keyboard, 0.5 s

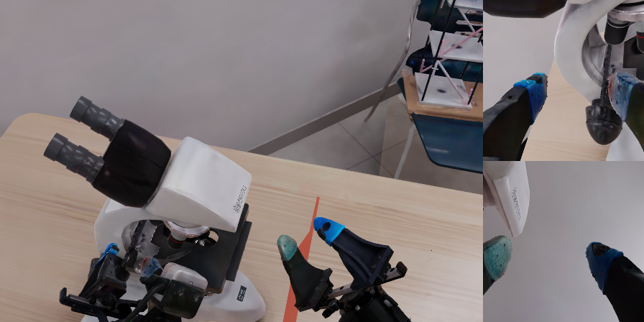R 69 509 325, -66 -52 54, 52 -84 -17, 56. L -132 540 314, -19 11 98, 72 69 6, 45. Camera 798, 0 76 65, 100 0 0

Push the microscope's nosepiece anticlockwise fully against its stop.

esc
